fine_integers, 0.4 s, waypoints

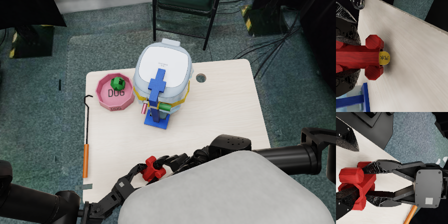R 175 61 74, -13 60 -79, 87 45 20, 70. L 199 92 61, 47 -67 -57, 82 58 0, 46. Camera 153 33 914, 31 -3 -95, -9 -100 0
17481,6107,7383,-12916,-22865,-6711,7022,19853,9247,6132,10200,19812,-5411,4598

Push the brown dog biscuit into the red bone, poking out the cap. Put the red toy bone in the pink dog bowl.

19503,3587,11713,-12936,-22887,-6701,6963,19768,9394,5914,10242,19856,-5357,0
